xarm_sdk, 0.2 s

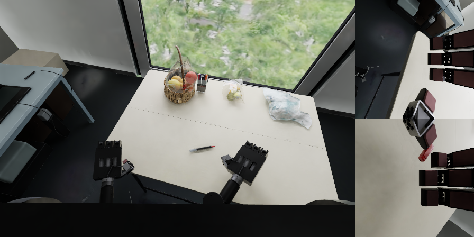R 450 -306 52, 89 12 -43, 8 -99 -9, 7, tips -21 93 159, -20 110 139, -37 115 103, -36 136 80. L 458 304 51, 66 -59 -46, -63 -77 9, 35, tips -22 -99 156, -32 -133 150, -40 -154 127, -38 -171 100. Base. Camera 113 3 863, 59 2 -81, 1 -100 -1
right.set_servo_cartesian([449.6, -306.3, 52.4, -167.8, -63.7, -6.1])
right.set_gripper_position(48)
right.move_thumb(-21.3, 93.4, 158.5)
right.move_index(-20.1, 110.3, 139.4)
right.move_middle(-36.5, 115.2, 103.2)
right.move_ring(-35.6, 135.9, 80.4)
left.set_servo_cartesian([457.6, 303.5, 50.9, 169.4, -62.0, -30.0])
left.set_gripper_position(245)
left.move_thumb(-21.5, -99.0, 156.4)
left.move_index(-32.0, -133.0, 150.5)
left.move_middle(-39.9, -153.6, 127.0)
left.move_ring(-38.3, -171.1, 99.6)
base.move(0.0, 0.0, 0.0)

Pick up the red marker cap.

right.set_servo_cartesian([449.4, -306.2, 76.2, -167.5, -63.8, -6.3])
right.set_gripper_position(41)
right.move_thumb(-20.5, 93.4, 159.0)
right.move_index(-20.5, 111.0, 140.0)
right.move_ring(-35.5, 136.3, 80.8)
left.set_servo_cartesian([457.4, 303.3, 51.0, 169.5, -62.1, -30.2])
left.set_gripper_position(243)
left.move_index(-31.9, -133.2, 150.6)
left.move_middle(-39.9, -153.9, 127.2)
left.move_ring(-38.1, -171.6, 100.0)
